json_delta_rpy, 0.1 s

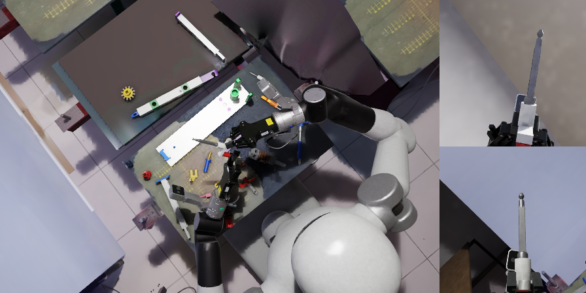R 384 -14 305, 30 95 -4, 72 -25 -65, 14. L 336 -3 254, 39 -74 55, -57 27 78, 29. Camera 329 67 1302, 6 -5 -100, -63 -77 0

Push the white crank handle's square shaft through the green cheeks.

{"right": {"grip": 0.00}, "left": {"position": {"x": 7.5, "y": 8.2, "z": 2.0}, "rotation": {"roll": -1.5, "pitch": -1.9, "yaw": 1.9}, "grip": 0.41}}
